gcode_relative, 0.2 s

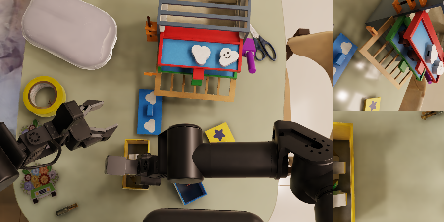R 236 134 54, 0 39 -92, 100 0 0, 16. L 360 208 202, 48 -66 -57, -81 -59 0, 62. Camera 163 45 1168, 22 1 -97, 5 -100 0

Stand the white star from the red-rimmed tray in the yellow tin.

T1 G91 G1 X0.1 Y0.0 Z-1.4 A-0.3 B0.1 C-0.2 S28.9
T2 G91 G1 X0.0 Y0.0 Z0.0 A0.0 B0.0 C0.0 S62.8
